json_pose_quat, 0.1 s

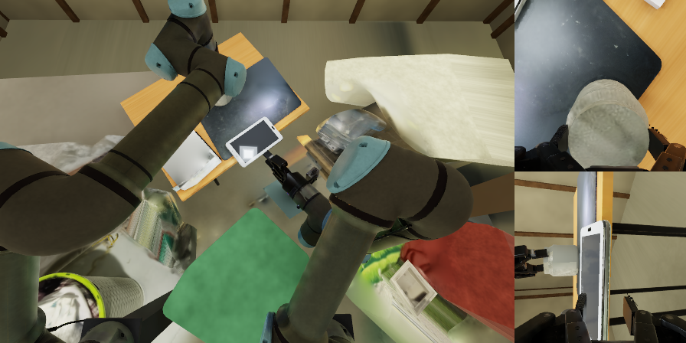R 566 -156 12, 77 59 -26, -20 -16 -97, 42. L 827 24 94, 14 -5 -99, 32 95 0, 84. Camera 279 -105 759, 31 -1 -95, -1 -100 1
{"right": {"position": [0.566, -0.156, 0.012], "rotation": [0.547, -0.711, 0.350, -0.270], "gripper": 0.042}, "left": {"position": [0.827, 0.024, 0.094], "rotation": [0.072, 0.161, 0.984, -0.014], "gripper": 0.084}}

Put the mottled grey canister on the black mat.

{"left": {"position": [0.825, 0.024, 0.089], "rotation": [0.068, 0.161, 0.984, -0.011], "gripper": 0.088}}
